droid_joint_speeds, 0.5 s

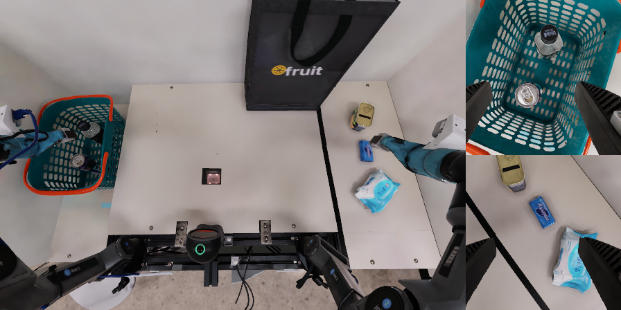R joints -41 73 -64 4 57 -6, 258 -485 331, 40 -27 -88, -57 -82 0, 93. L joints 36 89 -69 -8 46 20, 324 510 279, 43 21 -88, 37 -93 -3, 93. Camera 112 -43 812, 30 0 -95, -1 -100 0

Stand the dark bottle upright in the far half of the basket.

[0.00, 0.00, 0.00, 0.00, 0.00, 0.00, 0.00, 0.01, -0.11, 0.03, 0.03, 0.08, 0.01, 0.00]
